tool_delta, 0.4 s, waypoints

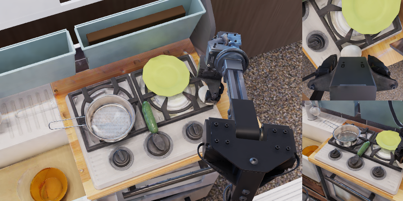R 135 762 390, -2 100 -1, 12 1 99, 56. Camera 843, 2 90 43, 100 -2 0

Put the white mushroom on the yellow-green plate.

R501498538500499497500
